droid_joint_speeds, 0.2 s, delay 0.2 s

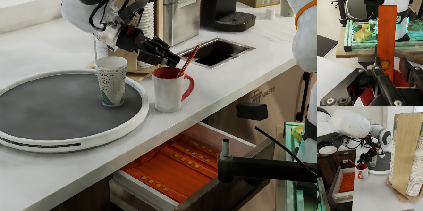R joints -50 54 55 -80 -27 47 18, 405 -122 145, -92 7 -39, 8 100 0, 35. Camera 177 1014 613, 21 -86 -46, -97 -23 0

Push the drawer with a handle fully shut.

[-0.67, -0.82, 0.65, -1.44, 0.22, 1.37, 0.46, 1.00]
